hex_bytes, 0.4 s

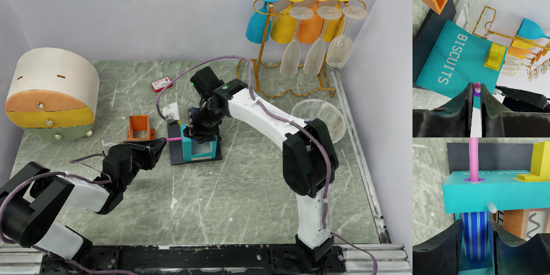R 4 845 518, -49 87 2, -15 -11 98, 28. L -109 849 498, 33 31 89, -4 -94 34, 7. Camera 960, 3 85 52, 100 -3 0

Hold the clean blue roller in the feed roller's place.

800800800800800800FFF78B7FD83B800800800FFF
